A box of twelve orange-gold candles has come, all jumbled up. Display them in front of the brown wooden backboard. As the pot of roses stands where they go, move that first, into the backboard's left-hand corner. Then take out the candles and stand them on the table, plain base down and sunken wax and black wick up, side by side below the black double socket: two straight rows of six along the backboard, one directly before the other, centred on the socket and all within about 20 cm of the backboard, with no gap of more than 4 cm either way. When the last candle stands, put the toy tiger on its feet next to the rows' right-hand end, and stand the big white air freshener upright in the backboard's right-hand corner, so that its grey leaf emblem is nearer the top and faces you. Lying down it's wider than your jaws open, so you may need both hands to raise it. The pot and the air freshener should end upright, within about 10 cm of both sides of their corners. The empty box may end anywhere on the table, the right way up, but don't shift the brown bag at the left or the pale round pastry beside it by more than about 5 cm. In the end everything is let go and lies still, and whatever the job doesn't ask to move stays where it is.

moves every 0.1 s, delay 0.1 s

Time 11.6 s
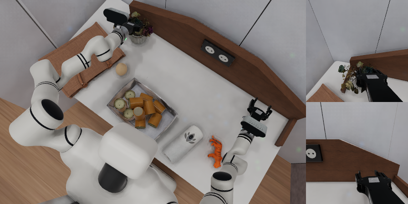C574 R628755316560525576579495439062e555693232 L486740418533557575591500459048e415685324

L500502499
L500502499
L500502499
L500502499
L500502499
L500502499
L500502499
L500502499499500500514
L500502499499500500514
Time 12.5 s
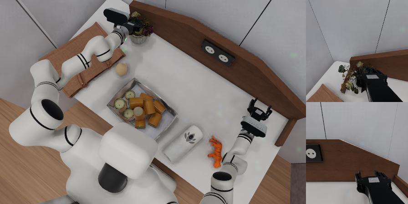C574 R628755316560525576579495439062e555693232 L486740418533557575591500460048e415685324

L500502499500500500513
L500498501
hold
L500498502
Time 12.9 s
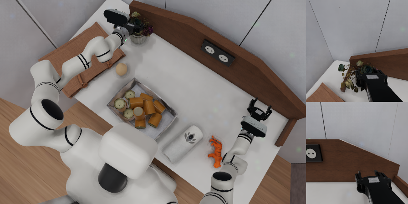C574 R628755316560525576579495439062e555693232 L486741417533557575592500460061e414686323

L500498502
L500498501
L501498501
L497489492
L493479484
R500503501500499503500 L490474480500502501500
R499506502500497506500 L488473478500503502500
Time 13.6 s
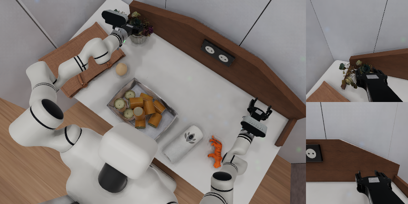C574 R628756316559526577580497440062e556693232 L484736411534558574591499459061e410684323

R501504502499497505500 L491479484500503502500
R502503502499497506500 L493486486499508505500
R499504503500495510500 L493488485498514508500e476472506
R497501501500494511500 L492488483498516509500e475466506
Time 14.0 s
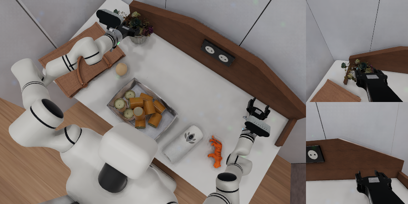C574 R626759318550533580583508444062e561689230 L481730403539563568585504447061e401676323

R497497499499494510500 L493489482497516508500
R487493494496492505500 L494493479497516509500
R479488490493489499500 L493495479498516509500
R474487487493488499500 L494498478498515508500
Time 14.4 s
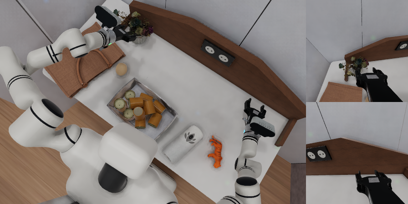C574 R618759316536542583589512455062e573679227 L479728394545571554569511429061e393662326

R476485486493488497500 L494499480498513507500
R480489489494490498500 L496499484499511505500
R478490490494490498500 L496500484499511505500e496485500
R473490489493488497500 L497502480498512506500e497485500
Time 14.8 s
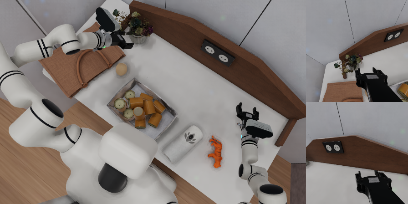C574 R607755312524549584595505469062e581666223 L477729386548576544554514417061e391652327

R476492490494490498500 L497502482498509505500
R478490490494490498500 L497502481498510506500
R472491488492488498500 L498504478498513507500
R476491491493489497500 L499503482499511505500
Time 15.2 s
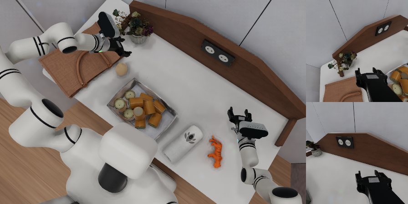C574 R595753307511558581599501485062e585656223 L475731376547582533539515409061e390647327

R476490492494489497500 L498504481498510505500
R471491489493488498500 L497505477498512506500
R475491490494490498500 L498504480498510505500
R476490491494489497500 L498505480498510506500
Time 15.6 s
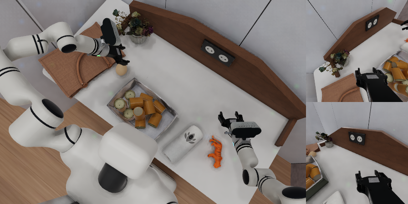C574 R583750303501565576600498501062e586646224 L474734368545586524524514404061e391644328

R471492489492488497500 L498507476498513507500
R475492492493489498500 L499505479498511505500
R475491492494489498500 L498505480498511505500
R472491489493487497500 L497507477498513506500
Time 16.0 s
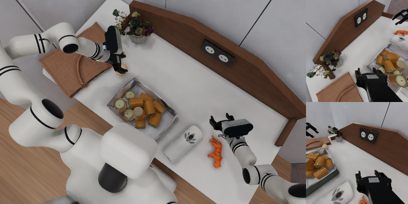C574 R573748300492572569599496516062e585638226 L473736360541590515509513401061e392643329

R473491491494489498500 L498506479498510506500
R475491492494489497500 L499505479498510505500
R471492488492488497500 L499506476498513506500e506506505
R474492491494489498500 L499505479498511505500
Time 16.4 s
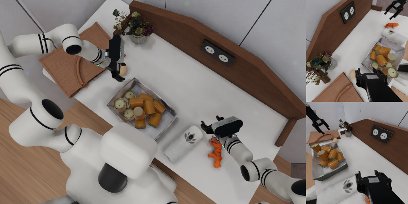C574 R560744295482580558594496535062e583630229 L470740349533594505490509401061e395643331

R474492492494489498500 L501504480498511505500
R474493490493489497500 L499504480498512505500
R474491493495489497500 L500504481498511505500
R485494496497493498500 L500502489499506503500
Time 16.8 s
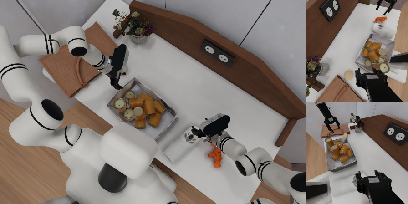C574 R550742291477585548588497547062e580624233 L469742342527596498477505403061e397644333

R488496497497495499500 L501501491500506502500
R488497496497494499500 L499501491500506502500
R487496496497494499500 L500501491499506502500
R488497497498494499500 L500501493499505502500
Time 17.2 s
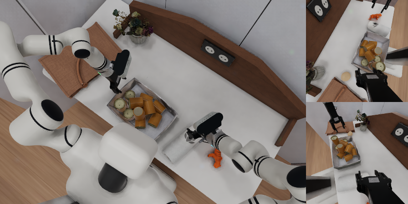C574 R545741289475588541585499553062e577620237 L469743337523597494468502405061e400645335

R488496500499494499500 L500501495500504502500
R490498498499496500500 L500500496500504502500
R491498498499496500500 L500500495500504501500
R492498497498497499500 L501500496500503501500
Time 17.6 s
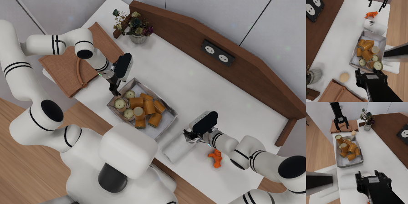C574 R542740288473588538582500558062e573617241 L469743335521598493464501407061e401645336

R491498499499496499500 L500501496500503501500
R494499499 L501500498
hold
hold
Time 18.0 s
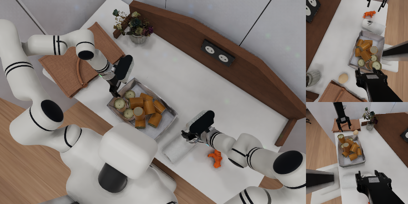C574 R540739288473589537580500560062e571615243 L468744334519598492462500408061e402646336

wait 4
L507500491499504499500
L514500481497508498500
L520499472495510496500
L520499472496509496500
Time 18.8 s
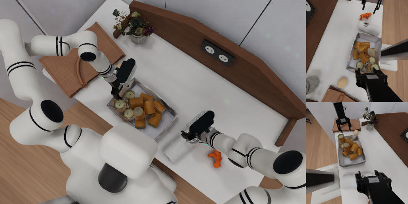C574 R539739288473589537580500560062e571615243 L473743327521597487453498412061e404648337

L518499476496508497500
L512500485497505498500
L509500489498504498500
L508500489498504499500
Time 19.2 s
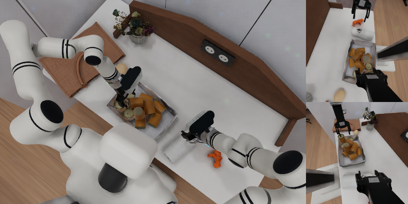C574 R539739288473589537580500560062e571615243 L478743320523595481445496416061e408650338

L509499489498504499500
L508500491499503499500
L506500493499502499500
L505500493499502499500
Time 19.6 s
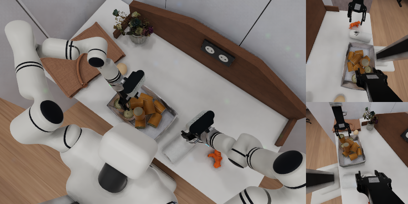C574 R539739288473589537580500560062e571615243 L481743316523595478441495419061e410652339

L505500493499502499500
L505500493499503499500
L505500494499503499500
L503500497
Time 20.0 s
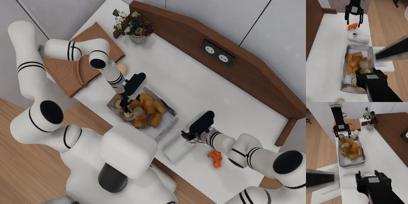C574 R539739288473589537580500560062e571615243 L482743313523594476438495422061e411653339

hold
hold
hold
L502509497500499499500
L504519495501499498500
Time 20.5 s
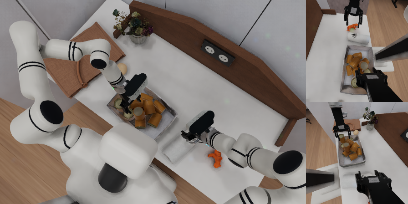C574 R539739288473589537580500560062e571615243 L483744313524594476438496422061e412655339

L505522493
L506518493
L505511497
L503510497
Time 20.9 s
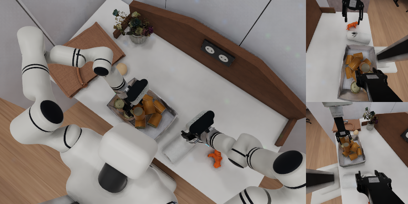C574 R539739288473589537580500560062e571615243 L485752311525594477438497422061e413660338

L503511498
L503510497
L503506498
L502506498
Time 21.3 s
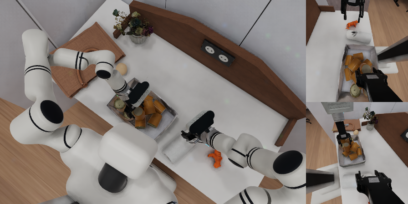C574 R539739288473589537580500560062e571615243 L485755310525594477438497422061e414662338

L502507499
L502507498
L502507498
L501505499
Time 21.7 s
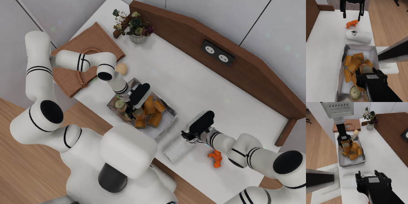C574 R539739288473589537580500560062e571615243 L486757310525594477438497422061e415664337

L501502500500500500476
L501501500500500500476
L501500500500500500484
L500500500500500500489
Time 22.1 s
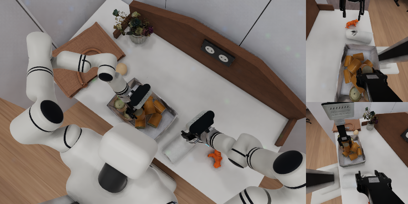C574 R539739288473589537580500560062e571616243 L486758309525594477438497421048e415664338

L500500500500500500489
L500500500500500500489
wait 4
R499499500499504507500 L500489500
R497498500499508514500 L500478500
R494497503500507516500 L503471502498500496490
R494498502500509517500 L504469502496499493490
